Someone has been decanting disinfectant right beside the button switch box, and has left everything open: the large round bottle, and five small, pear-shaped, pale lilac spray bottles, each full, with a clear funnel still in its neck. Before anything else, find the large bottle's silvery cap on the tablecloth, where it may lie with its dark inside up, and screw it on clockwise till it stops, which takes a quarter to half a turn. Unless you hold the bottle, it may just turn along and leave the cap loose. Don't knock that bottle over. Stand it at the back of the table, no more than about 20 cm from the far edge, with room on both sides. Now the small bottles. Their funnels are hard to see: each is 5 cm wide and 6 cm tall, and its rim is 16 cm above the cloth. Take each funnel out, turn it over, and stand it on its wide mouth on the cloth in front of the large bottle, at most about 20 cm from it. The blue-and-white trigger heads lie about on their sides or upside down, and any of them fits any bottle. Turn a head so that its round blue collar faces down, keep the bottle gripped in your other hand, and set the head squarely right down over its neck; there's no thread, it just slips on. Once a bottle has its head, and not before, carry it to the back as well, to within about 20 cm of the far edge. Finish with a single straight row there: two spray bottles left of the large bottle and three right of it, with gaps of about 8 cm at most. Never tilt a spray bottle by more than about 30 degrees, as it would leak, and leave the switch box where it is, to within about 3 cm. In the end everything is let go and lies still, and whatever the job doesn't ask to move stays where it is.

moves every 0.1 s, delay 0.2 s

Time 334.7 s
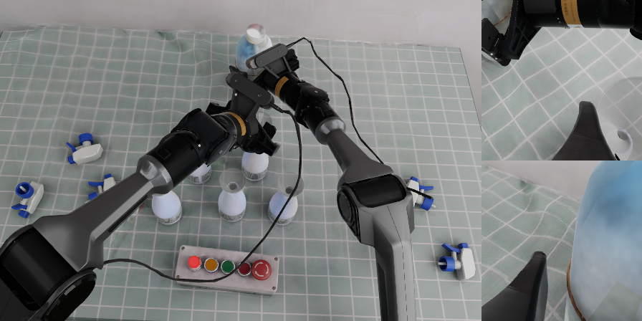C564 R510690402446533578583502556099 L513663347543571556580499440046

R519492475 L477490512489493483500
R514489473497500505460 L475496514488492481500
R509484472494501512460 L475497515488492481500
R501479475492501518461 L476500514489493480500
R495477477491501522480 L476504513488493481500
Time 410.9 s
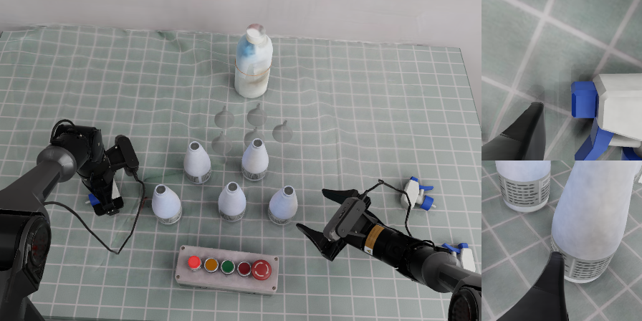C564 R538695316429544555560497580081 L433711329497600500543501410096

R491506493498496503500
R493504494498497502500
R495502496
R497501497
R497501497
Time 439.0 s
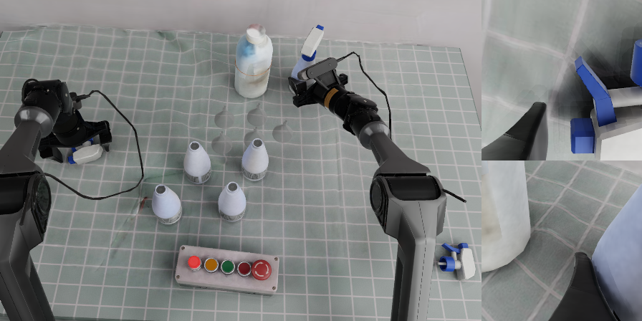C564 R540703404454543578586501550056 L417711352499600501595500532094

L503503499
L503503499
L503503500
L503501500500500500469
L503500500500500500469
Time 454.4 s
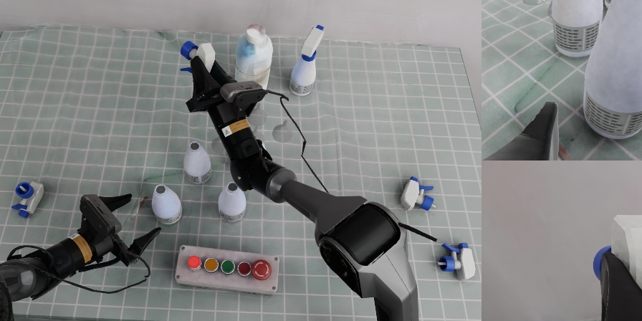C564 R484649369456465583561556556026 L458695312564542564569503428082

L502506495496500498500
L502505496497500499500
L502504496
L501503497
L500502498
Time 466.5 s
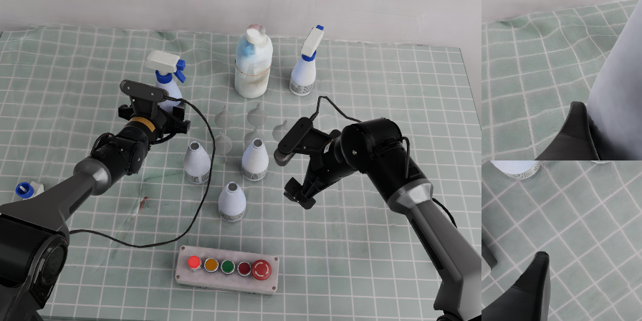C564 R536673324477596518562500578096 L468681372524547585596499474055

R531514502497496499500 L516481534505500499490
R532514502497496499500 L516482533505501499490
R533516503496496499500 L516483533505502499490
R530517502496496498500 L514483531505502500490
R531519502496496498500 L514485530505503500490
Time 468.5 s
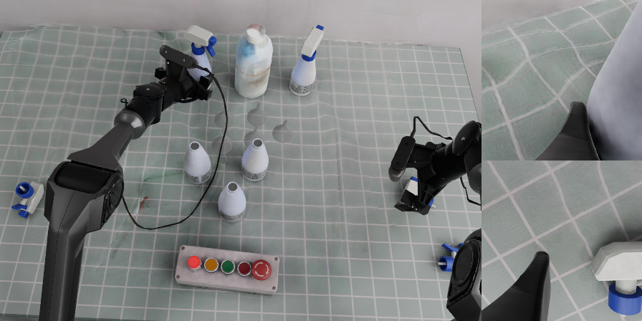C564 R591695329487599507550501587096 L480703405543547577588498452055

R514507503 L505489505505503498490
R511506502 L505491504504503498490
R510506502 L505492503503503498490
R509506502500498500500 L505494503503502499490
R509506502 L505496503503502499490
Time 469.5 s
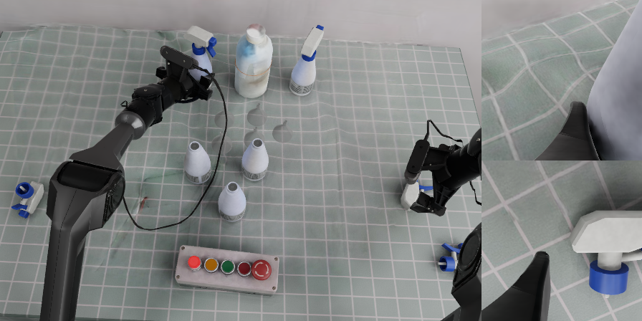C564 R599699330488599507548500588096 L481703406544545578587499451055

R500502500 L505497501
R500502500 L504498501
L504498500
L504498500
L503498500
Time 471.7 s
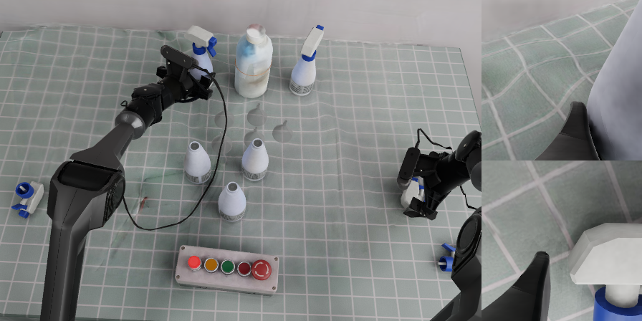C564 R599710331488599504547503588096 L481703407545544578587499450055

R495504499
R495503499
R495503499
R495503499
R496502500
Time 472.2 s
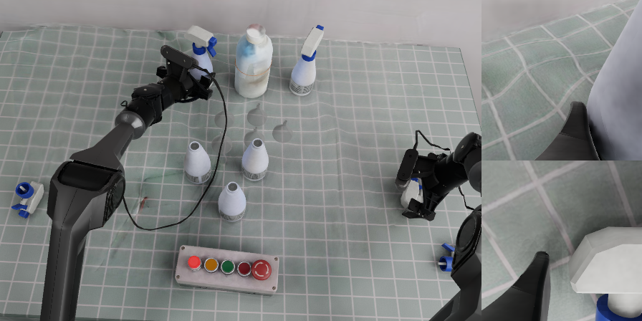C564 R599711331488599503547503588096 L481703407545544578587499450055

R497501500500500500467
R498500500500500500467
R499500500500501500480
R500500500500501500490
R500500500500501500490
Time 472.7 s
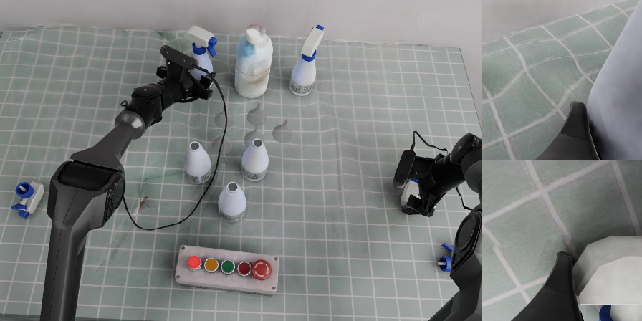C564 R598712331487599503547503588074 L481703407545544578587499450055

R500500500500500500490
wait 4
R500493499 L500500500501500500523
R500487499 L500500500501500500523
R495476500502501500490 L499500500500500500515
R490467500504503500490
R477469500508505501490 L497499496
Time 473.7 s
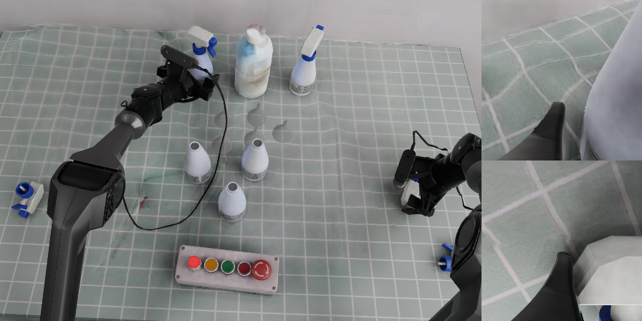C564 R598710331488599504547502588074 L481703407546543578586499450076

R466476498511508502490 L497497493499501501500
R463484498511508502490 L496497491
R462487501513509502490 L494495487498501501500
R461487502514510502490 L491494483497501501500
R464488502514510503490 L489494483497500501500
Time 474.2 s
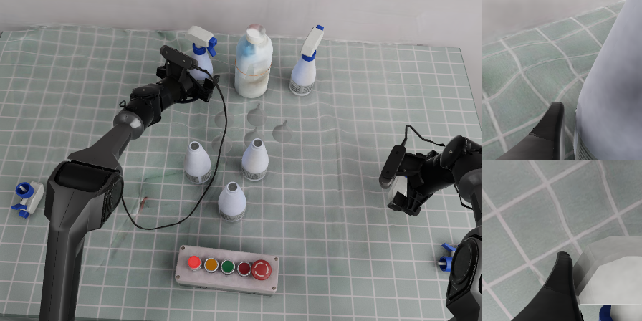C564 R585702330487598516554493584074 L481702404547544576586498448076

R463488502515510504490 L488492481497500501478
R462488502516510504490 L488491478497501502478
R465488503515509504490 L489491479497501501488
R464488503515509505490 L496488475495503501500
R462488502516509506490 L502486469492504501500
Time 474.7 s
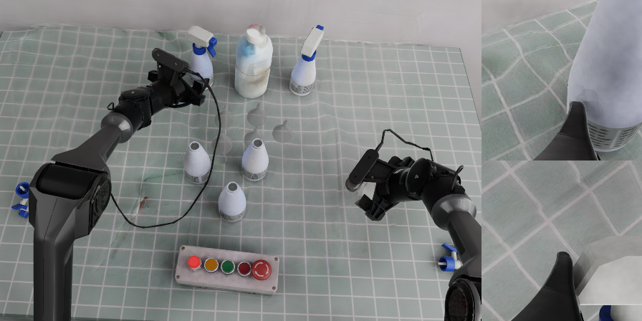C564 R567699329487592537564480574074 L477696396547548574585497448055

R467488502514508505490 L505488471492504500500
R468488502515507507490 L511488469491504500500
R467487503517506508490 L516488467490505500500
R474488504514505507490 L515492473491504500500
R475487504514503509490 L520491471491505500500
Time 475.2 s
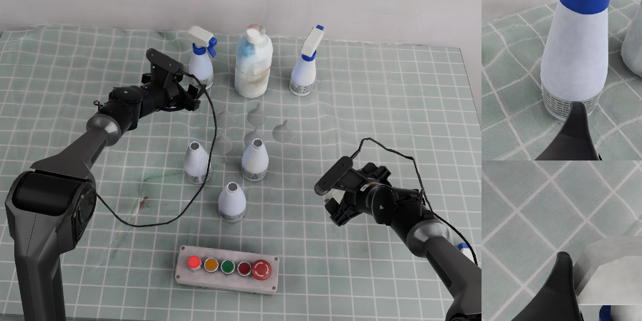C564 R552697328484583553574474562074 L479689385551555566582492444055

R474486504514502510490 L522491468490505500500
R478487504513501510490 L520492471491504500500
R477485504512501512490 L522491470490504500500
R478484504512501514490 L523490469489505501500
R479485504511500513490 L522491470490504501500
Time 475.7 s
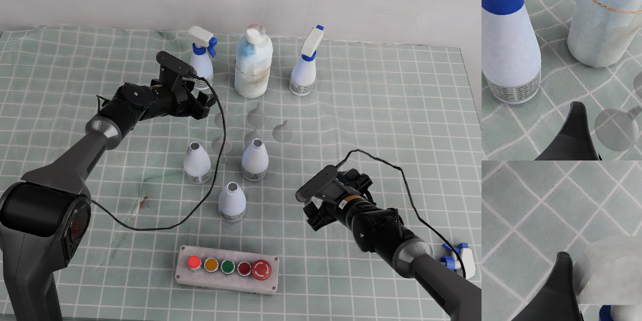C564 R543695328477572565579474556074 L486683374555561556578485439055

R480484504510497514490 L524489469490504502500
R480483504510495515490 L525486469490504502500
R480484503509495515490 L524486471490504501500
R482484503509494515490 L525486470490504501500
R484484504508494515490 L526486469490504502500
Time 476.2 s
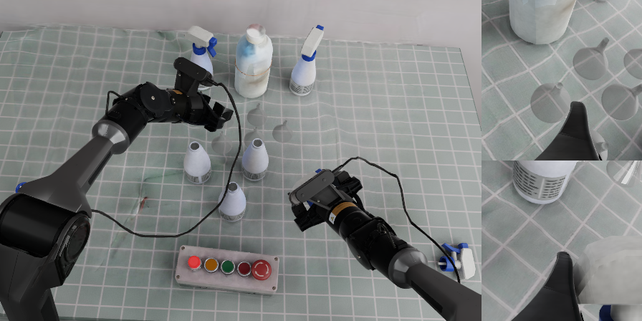C564 R536691328464560572581482556074 L495678362557570543574478437055

R486485504507494515490 L526487469491503502500
R486485503506493515490 L527488468491503503500
R487484503506493515490 L528490468490503503500
R488484502505492515490 L528491469490503503500
R489484502505492515490 L528491468490503503500
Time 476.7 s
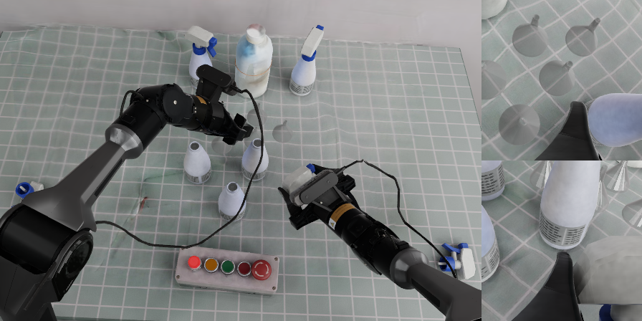C564 R531687329449545573580493560074 L505673348557577530572472437055

R490484502505492514490 L527492468491503503500
R491485501504492513490 L525494471492502502500
R493488501503494510490 L519496479494502502500
R494489501503494508490 L516498483495501502500
R495490502503495507490 L513499486496501502500
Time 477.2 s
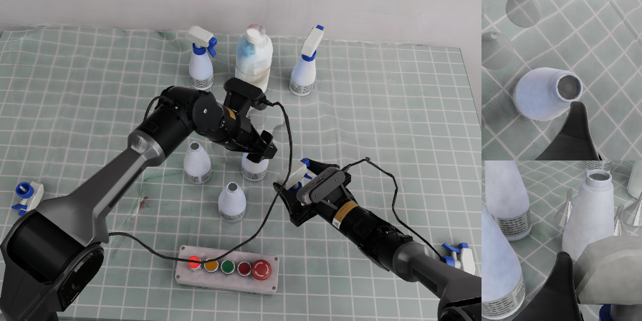C564 R527683329436531570574504567074 L515670336554582517570466437055

R496489503503496507490 L513502488496501502500
R496489504504496506490 L511503490496501501500
R497489504504497505490 L510504492497501501500
R498490504503497504490 L508505495
R498491504503498503490 L508505495498500501500
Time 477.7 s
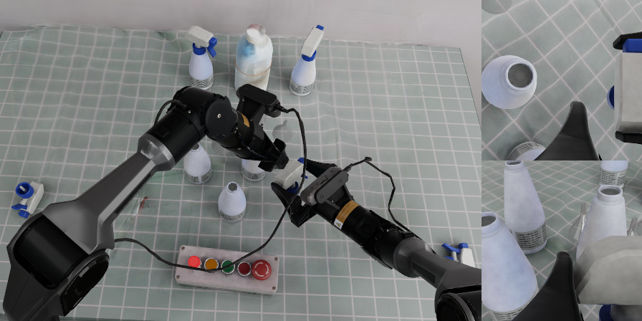C564 R526681329430524567571509570074 L518667330553584512570464438055

R498491504503498503490 L508506495
R498491504503497503490 L509506495498500501500
R498491504503497504490 L508506496498501501500
R498491504503498503490 L506506498
R498492503503498502490 L505506499
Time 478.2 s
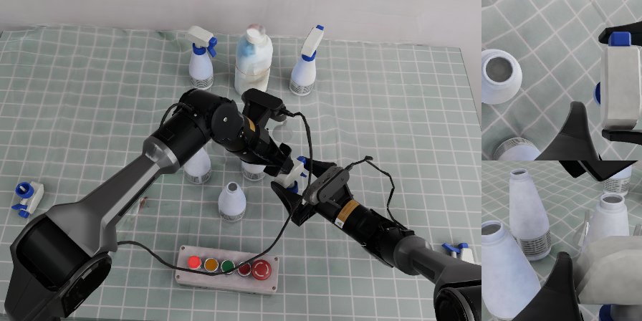C564 R525680329428522566569511571074 L520667328553584510570463438055

R499493504503499501490 L504506500
R500493504503499501490 L504506500
R500493504503499501490 L504506501
R500494503 L504506501
R499497502 L503504501
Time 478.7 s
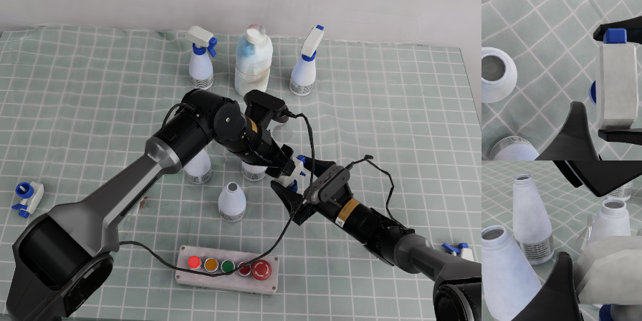C564 R525679330427520566568510572074 L521668327553585509570463438055

L502502501
hold
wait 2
L505507502502498497500
L509513502502497494500
L509515501502497493500
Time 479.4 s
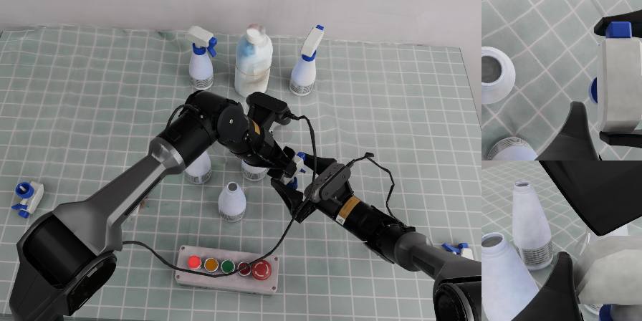C564 R525679330427519566568510573074 L522670328553584510570463439055

L509512500501498495500
L508507500501499497500
L507505499
L506508499
L505511499
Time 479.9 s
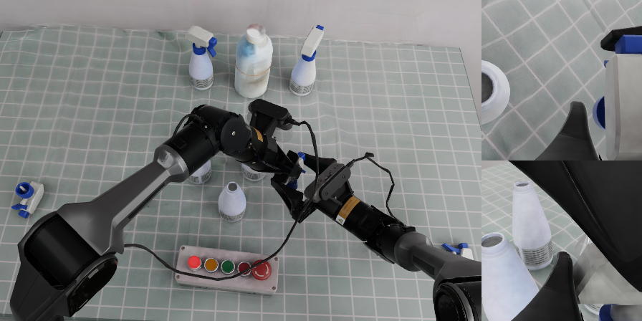C564 R525679330427519566568510573074 L525674329557581514570461440055

L505511499
L505510499
L503508498
L502505498
L501502498
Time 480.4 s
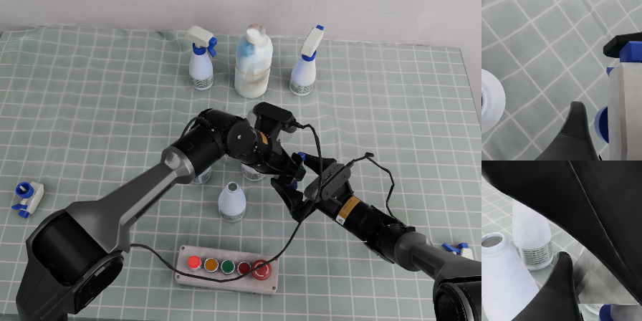C564 R525679330427519566568510573074 L527677329557581514570461440055

L500502497
L500502497
L500502497
L500502498499501500460
L500501498500501500460
L500501499500501500473
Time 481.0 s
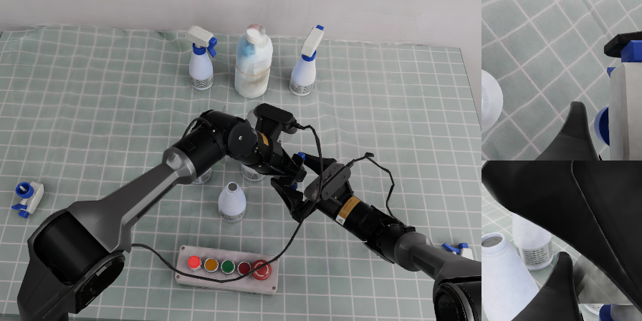C564 R525679330427519566568510573074 L527677329557581513570460441041

L500501499500500500489
L500500499500500500489
L500500499500500500489
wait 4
R500499500500500500521
R500499500500500500521
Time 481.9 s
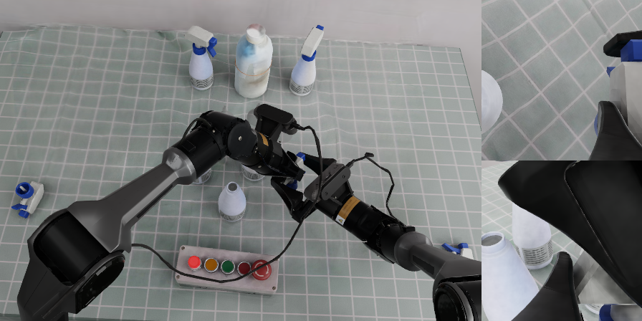C564 R525679330427519566568510573074 L527678329557581513570460440026

R500499500500500500514
L500497502
L499497502
L499497502
L500498502
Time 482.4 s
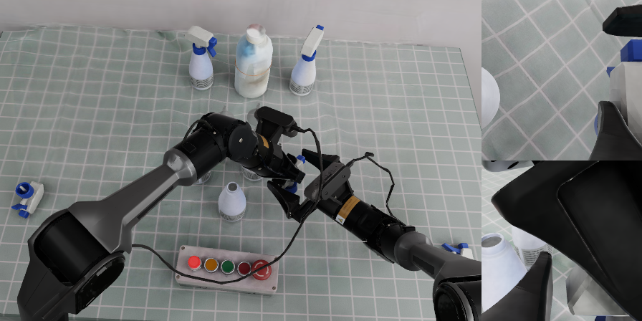C564 R525678331427518566568510573093 L527678328557581512570460440026

L500498502
L500498502
R503501497 L500498502
R506501495 L500498502
R511500490 L499498502
R514500486 L499499501
R516500483 L497495504502499501490
R516500482 L494491508503498502490
R507510492497498496488 L487481515507497505490
R497520502496498493488 L481473519509496508490
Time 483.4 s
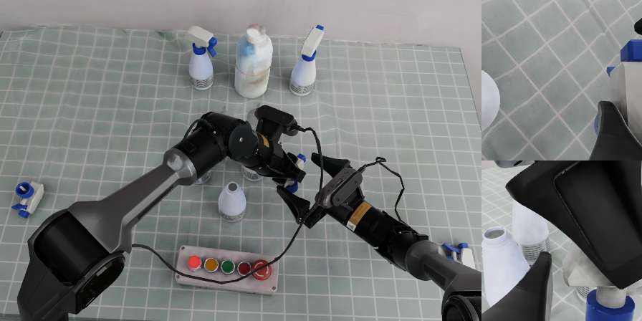C564 R531677326427518566568509573091 L527676330556581515570462440026

R495519505496498493493 L483478515508497507490
R491525512496499491500 L480476516509496508490
R487529517496498489500 L479476518509495509490
R489526514497499491500 L483481514507496507490
R490525514497500491500 L482482515507496507490
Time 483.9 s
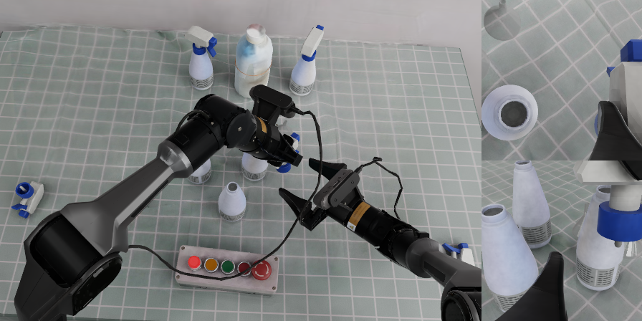C564 R527684329427528562566506575082 L522667337548583528576476439026

R490524514497500492500 L483486515507496507490
R490523514497500492500 L483487515507496507490
R493519511497500493500 L486491512506497506490
R495517509497500494500 L489497511505497506490
R496516508498500494500 L490500510504497505490
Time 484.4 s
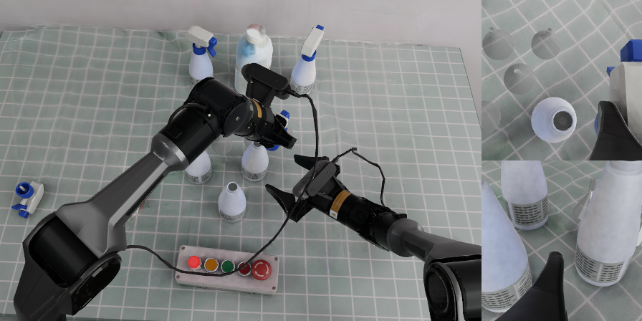C564 R523690334428536560565503576082 L517660342542583537579487440026

R496515507498500495500 L491501510503497505490
R496514505498500495500 L492503509503498504490
R497513505498501496500 L493504508502498504490
R497512505498501496500 L493507508502498504490
R497512505498501496500 L493508509502498504490
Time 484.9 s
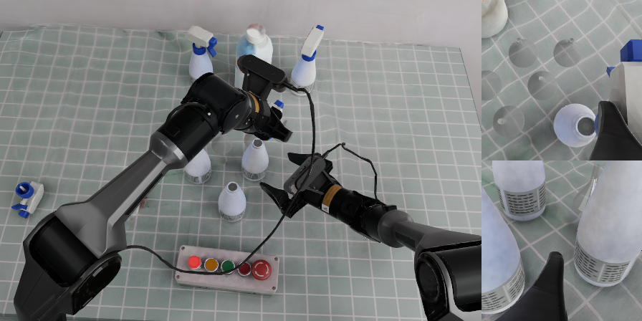C564 R521694336430541558564501576082 L515659345538582542581493441026

R497511505499500497500 L494508509502498504490
R499510503 L496508507501498503490
R500508502 L498507505
R501506501 L499505504
R501505501 L499505504
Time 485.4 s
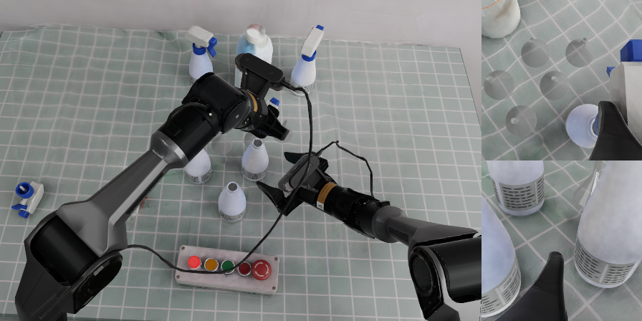C564 R520696337430543558564501577082 L513660347535583544582496442026

R501505501 L499504504
R501504501 L499504503
R500504501 L500502502
R500502501
hold
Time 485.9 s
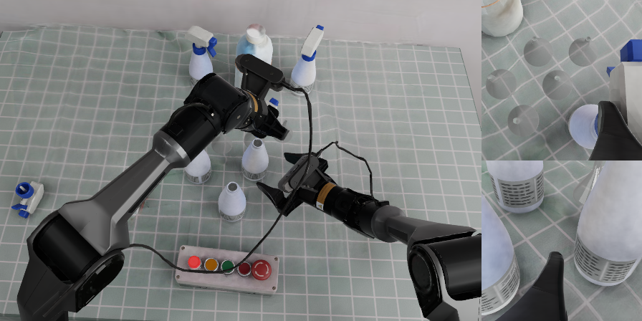C564 R520697338431543558564501577082 L513661348534583545582497443026

hold
hold
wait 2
R492506506 L500503499
R485510512 L500505497500501501490
R482511514 L500508496
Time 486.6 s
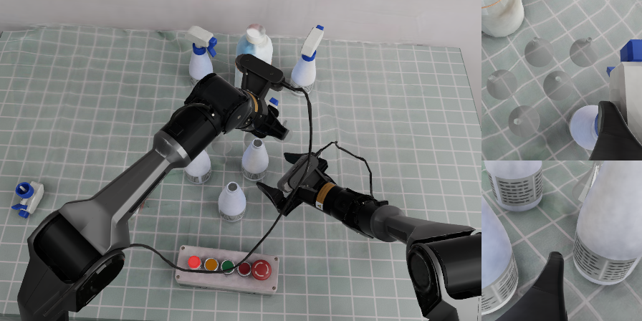C564 R520697338431543558564500577082 L513661348534583545582497443026

R488507510 L499506496
R491506508 L499504496
R491505508 L499502496
R491505508 L499502496
R492505507 L499501495
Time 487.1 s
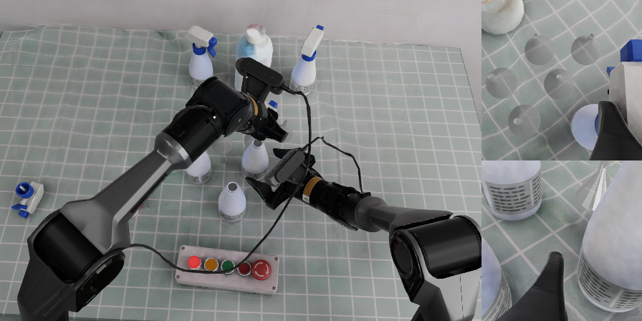C564 R514701343431544558564501576082 L513664348533583544582498443026

R493504506 L499499495
R494504505 L499498495500501501490
R494503505 L500497495
R494503505 L500498495
R496502503 L500498494
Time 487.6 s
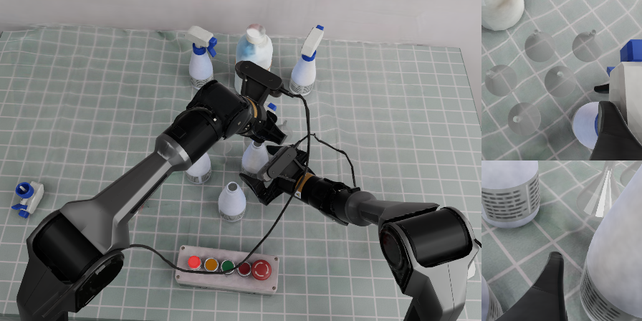C564 R511703346431544558564501576082 L513665348532584545582499443026

R498501502 L500498494
L500498494
L501497494
L501497495
L501497495
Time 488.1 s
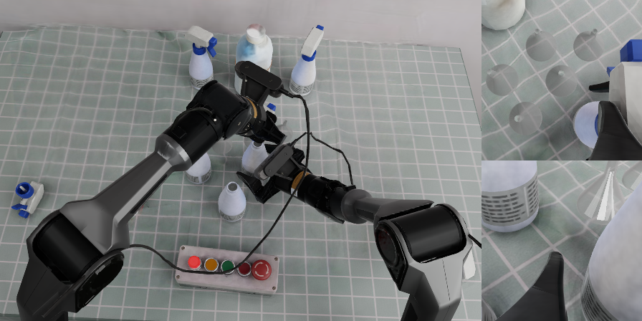C564 R510704346431544558565500576082 L513665347532584545582499443026

L501499496
R500500500500500500464 L500500497
R500500500500500500464
R500500500500500500478
R500500500500500500491
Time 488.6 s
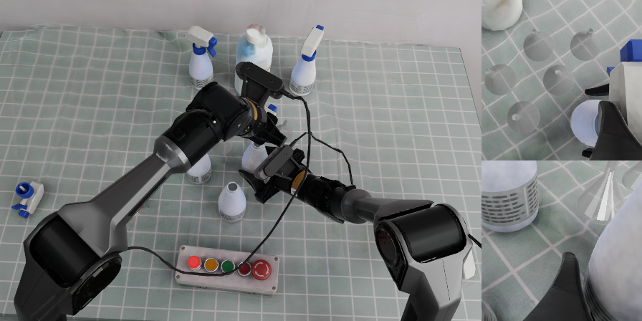C564 R510704346431544558565500576056 L513665346533583544582499442026

R500500500500500500491
R500500500500500500491
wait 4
L500500499501500499490
L500501498502500498490
L501505499
L502508501
L502509502
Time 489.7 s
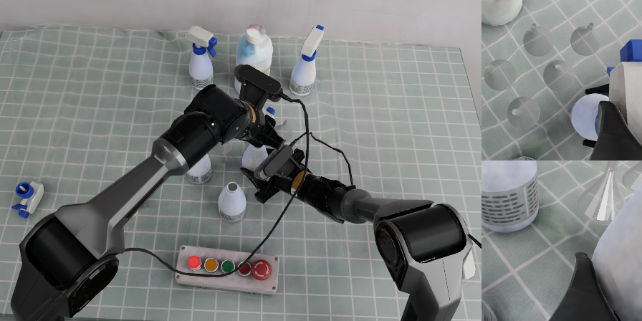C564 R510704346431544558565500576055 L512666345533583544582499442026

L502508503
L502506503
L502508502
L501509502
L501508502
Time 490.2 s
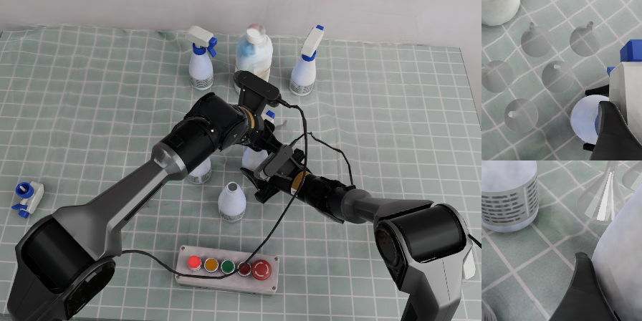C564 R510704346431544558565500576055 L512669345534583545581499442026

L501508502
L501508502
L501509502
L501511502
L501512502
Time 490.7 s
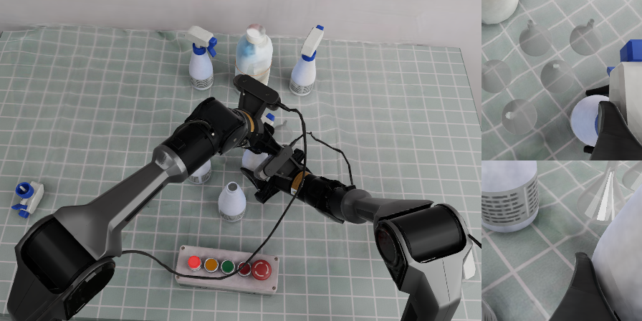C564 R510704346431544558565500576055 L513671345534582546581499442026

L500512501
L499511500
L500510500
L500508500
L499508500
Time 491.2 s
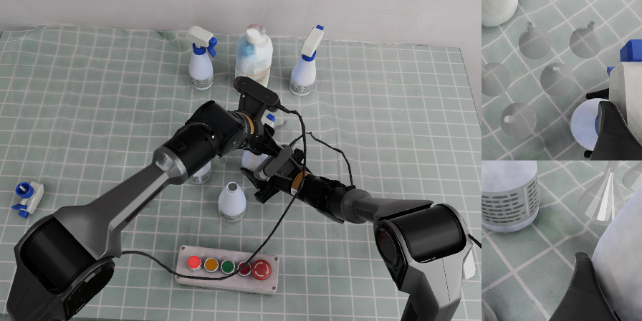C564 R510704346431544558564500576055 L513672346535581547581499442026

L500508500
L500507500
L499507500
L500505500
L500503500
L499502500
hold
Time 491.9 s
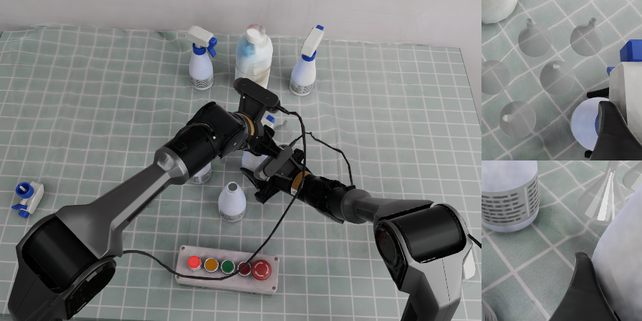C564 R510704346431544558564500576055 L513673346534582546582499442026

hold
L499501500499500500520
L499501500499500500520
L499500500500500500514
L500498501
